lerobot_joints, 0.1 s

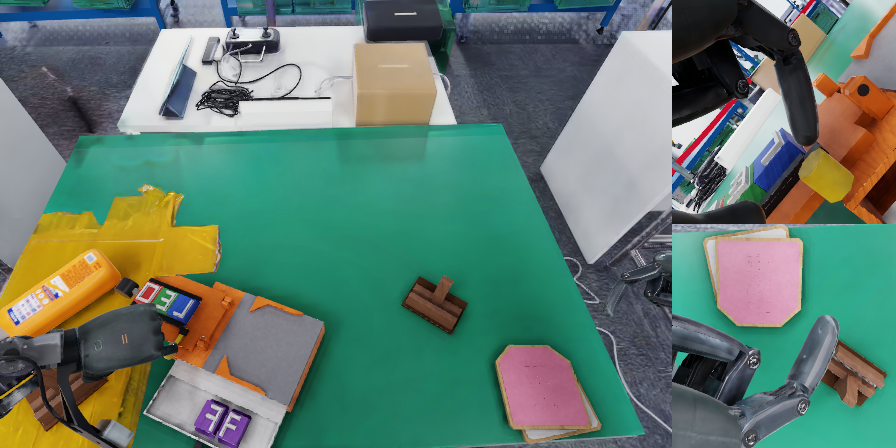R joints -26 -79 18 -104 -46 57 14, 291 -343 354, -47 53 -70, 88 31 -35, 61, tips 90 121 71, 58 148 148, 33 95 74, 11 104 76, -11 113 68. L joints -32 46 -56 -84 -75 12 -32, 372 264 92, 43 -7 -90, 4 100 -6, 32, tips 48 -126 91, 3 -137 149, -10 -96 73, -31 -98 75, -50 -97 68. Camera 153 -23 734, 59 -2 -81, -2 -100 1
{"right_j1.pos": -25.9, "right_j2.pos": -79.1, "right_j3.pos": 17.9, "right_j4.pos": -104.5, "right_j5.pos": -46.1, "right_j6.pos": 56.9, "right_j7.pos": 14.4, "right_grip.pos": 59, "right_thumb_x.pos": 90.3, "right_thumb_y.pos": 120.5, "right_thumb_z.pos": 70.7, "right_index_x.pos": 57.7, "right_index_y.pos": 148.0, "right_index_z.pos": 147.6, "right_middle_x.pos": 32.8, "right_middle_y.pos": 95.5, "right_middle_z.pos": 73.9, "right_ring_x.pos": 10.8, "right_ring_y.pos": 104.2, "right_ring_z.pos": 76.2, "right_little_x.pos": -11.4, "right_little_y.pos": 113.3, "right_little_z.pos": 67.6, "left_j1.pos": -32.4, "left_j2.pos": 45.9, "left_j3.pos": -56.2, "left_j4.pos": -84.0, "left_j5.pos": -75.3, "left_j6.pos": 12.1, "left_j7.pos": -32.3, "left_grip.pos": 33, "left_thumb_x.pos": 48.1, "left_thumb_y.pos": -125.7, "left_thumb_z.pos": 90.8, "left_index_x.pos": 3.4, "left_index_y.pos": -136.8, "left_index_z.pos": 149.2, "left_middle_x.pos": -10.3, "left_middle_y.pos": -96.1, "left_middle_z.pos": 73.3, "left_ring_x.pos": -30.9, "left_ring_y.pos": -97.6, "left_ring_z.pos": 74.9, "left_little_x.pos": -50.1, "left_little_y.pos": -97.2, "left_little_z.pos": 68.3}

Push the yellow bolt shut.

{"right_j1.pos": -25.9, "right_j2.pos": -79.1, "right_j3.pos": 17.9, "right_j4.pos": -104.5, "right_j5.pos": -46.1, "right_j6.pos": 56.9, "right_j7.pos": 14.4, "right_grip.pos": 59, "right_thumb_x.pos": 90.7, "right_thumb_y.pos": 120.1, "right_thumb_z.pos": 70.9, "right_index_x.pos": 57.8, "right_index_y.pos": 148.5, "right_index_z.pos": 147.7, "right_middle_x.pos": 32.8, "right_middle_y.pos": 95.5, "right_middle_z.pos": 73.9, "right_ring_x.pos": 10.8, "right_ring_y.pos": 104.2, "right_ring_z.pos": 76.1, "right_little_x.pos": -11.4, "right_little_y.pos": 113.3, "right_little_z.pos": 67.6, "left_j1.pos": -32.3, "left_j2.pos": 42.3, "left_j3.pos": -57.4, "left_j4.pos": -80.5, "left_j5.pos": -77.1, "left_j6.pos": 13.1, "left_j7.pos": -31.2, "left_grip.pos": 31, "left_thumb_x.pos": 48.2, "left_thumb_y.pos": -125.7, "left_thumb_z.pos": 90.8, "left_index_x.pos": 3.4, "left_index_y.pos": -136.8, "left_index_z.pos": 149.3, "left_middle_x.pos": -10.2, "left_middle_y.pos": -96.0, "left_middle_z.pos": 73.4, "left_ring_x.pos": -30.9, "left_ring_y.pos": -97.6, "left_ring_z.pos": 74.9, "left_little_x.pos": -50.1, "left_little_y.pos": -97.2, "left_little_z.pos": 68.2}
